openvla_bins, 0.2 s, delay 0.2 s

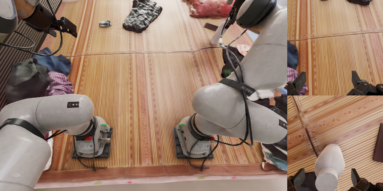R 601 -515 803, -3 41 91, 37 -84 39, 89. L -339 -264 485, 1 -4 100, 100 4 -1, 89. Camera 712, 0 -41 -91

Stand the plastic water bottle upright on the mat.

128 130 132 130 128 128 254 128 128 128 128 128 128 254
